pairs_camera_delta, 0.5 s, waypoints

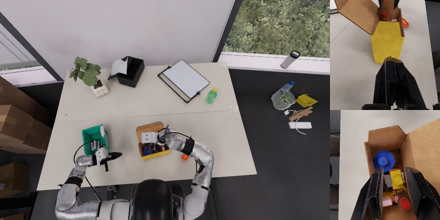R -73 174 847, -54 41 74, -8 -90 44, 28. L -225 222 833, 86 -7 50, 31 85 -42, 0. Camera 1002, 0 -43 -90

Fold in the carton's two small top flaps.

R: position x=+42 y=-24 z=-29 rotation rx=-1.0 ry=-2.5 rz=+0.1 grip=+1 | L: position x=+0 y=+0 z=+0
